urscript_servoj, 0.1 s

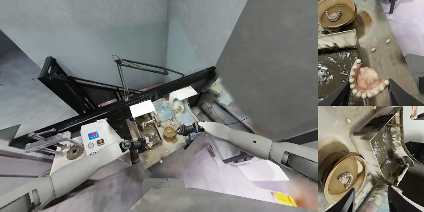R joints -41 -52 81 91 56 36 5, 475 -99 187, 4 75 -66, 4 66 75, 39. L joints 12 57 -59 -101 22 6 26, 385 134 146, 21 -73 -66, -97 -24 -4, 47. Torso joints -108. Base. Camera 159 59 935, 63 -1 -78, 0 -100 1
servoj([-0.7140, -0.9147, 1.4079, 1.5919, 0.9752, 0.6210, 0.0918]) # right
rq_move(143) # right
servoj([0.2098, 0.9991, -1.0352, -1.7579, 0.3798, 0.1093, 0.4452]) # left
rq_move(121) # left
set_torso([-0.108])
set_base([0.000, 0.000, 0.0000])

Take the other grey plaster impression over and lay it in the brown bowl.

servoj([-0.7105, -0.9306, 1.4134, 1.6056, 1.0566, 0.6503, -0.0203]) # right
rq_move(141) # right
servoj([0.1865, 0.9638, -1.0256, -1.7727, 0.4011, 0.1044, 0.3830]) # left
rq_move(245) # left
set_base([0.000, 0.000, -0.0005])
